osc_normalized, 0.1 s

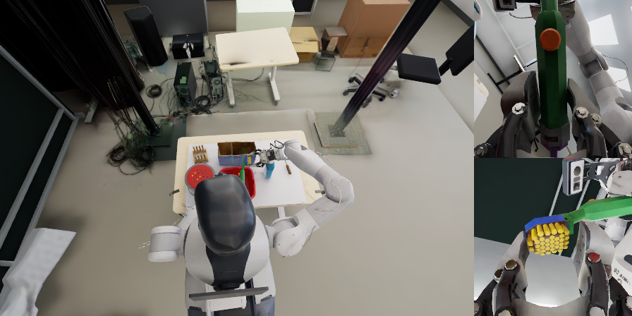R 417 -136 288, 1 92 -39, -92 -15 -36, 51. L 316 -97 228, 32 -83 45, -40 31 86, 28. Camera -118 -34 1294, 48 -3 -87, -7 -100 0

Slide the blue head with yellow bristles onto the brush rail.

[-0.017, 0.001, -0.004, 0.004, -0.001, -0.001, 0.20, 0.000, 0.000, 0.000, 0.000, 0.000, 0.000, 1.00]
